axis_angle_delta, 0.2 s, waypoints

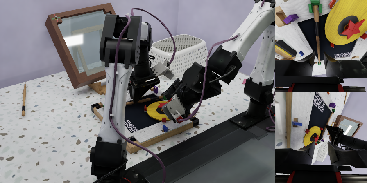R 149 -10 102, 69 41 -59, 52 30 80, 50. L 288 23 58, -4 -10 -99, -96 26 2, 33. Camera -515 570 654, 71 -49 -51, -57 -82 0

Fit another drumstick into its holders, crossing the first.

right position: 0.0 0.0 0.0; rotation: 0.33 -0.19 -0.93 0.5; gripper: 5.0
left position: 2.5 1.9 3.0; rotation: -0.61 -0.39 0.69 10.4; gripper: 3.4
